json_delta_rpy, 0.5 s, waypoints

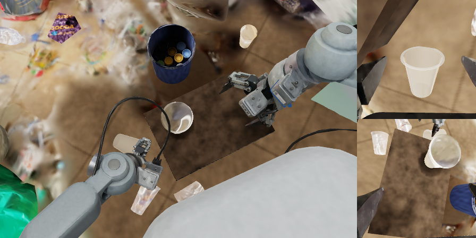R 274 -183 373, 11 48 -87, 92 29 27, 101. L 301 68 114, 20 -23 -95, -66 69 -30, 88. Camera 104 38 1207, 23 -10 -97, -41 -91 0

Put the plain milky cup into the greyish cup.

{"right": {"position": {"x": 0.1, "y": 0.1, "z": -0.2}, "rotation": {"roll": -0.1, "pitch": -0.1, "yaw": 0.1}}, "left": {"position": {"x": 44.4, "y": 8.8, "z": -80.1}, "rotation": {"roll": 0.1, "pitch": 0.1, "yaw": -0.2}, "grip": 0.88}}
